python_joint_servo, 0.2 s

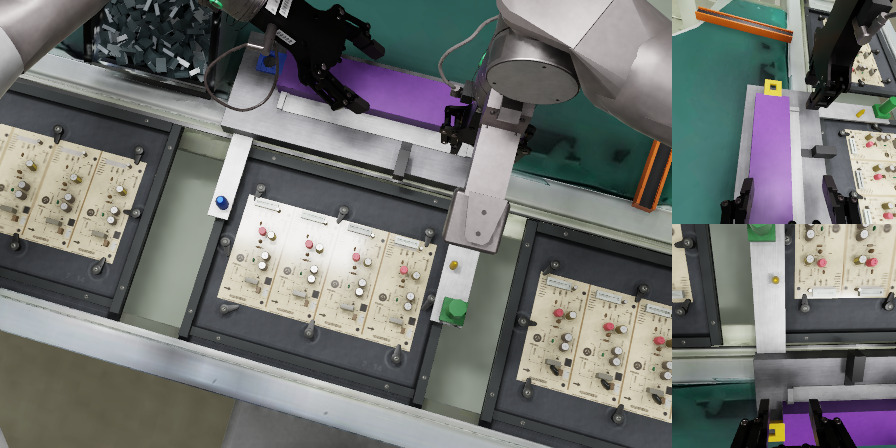R joints 103 9 -123 -78 9 -28 62, 418 -14 78, -2 0 -100, 2 100 0, 36. L joints -74 47 92 -70 -54 9 -67, 459 120 94, -12 -80 -59, -97 -2 22, 64. Camera 141 45 854, 20 8 -98, 27 -96 -2
right.servo_j([1.805, 0.163, -2.146, -1.363, 0.158, -0.496, 1.083])
right.gripper.move(0.036)
left.servo_j([-1.286, 0.824, 1.603, -1.220, -0.943, 0.164, -1.177])
left.gripper.move(0.064)

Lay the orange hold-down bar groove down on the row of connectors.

right.servo_j([1.832, 0.238, -2.173, -1.417, 0.117, -0.497, 1.055])
right.gripper.move(0.037)
left.servo_j([-1.277, 0.787, 1.589, -1.181, -0.998, 0.197, -1.211])
left.gripper.move(0.063)
